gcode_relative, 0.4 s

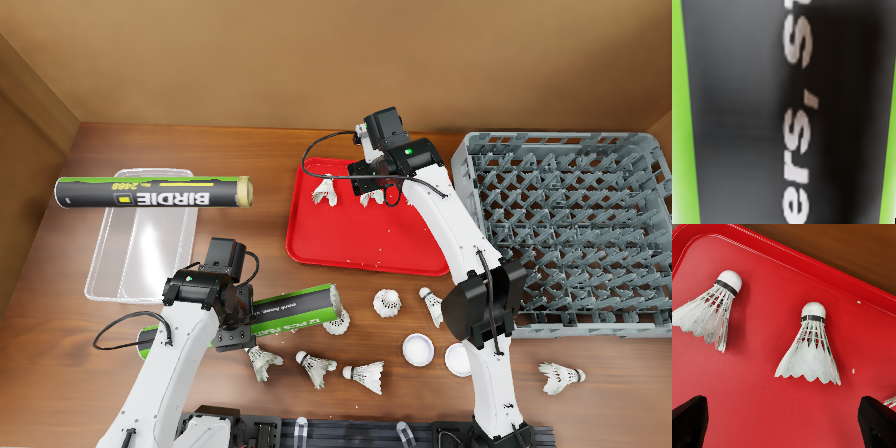R 525 -19 152, 41 17 -89, 36 -93 -1, 73. L 200 228 123, -1 -5 -100, 98 18 -2, 67. Camera 75 54 891, 41 0 -91, 3 -100 1

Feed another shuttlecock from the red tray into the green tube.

T1 G91 G1 X4.6 Y-0.7 Z-17.8 A-0.3 B0.0 C-1.3 S73.2
T2 G91 G1 X0.0 Y0.0 Z0.0 A0.0 B0.0 C0.0 S26.1
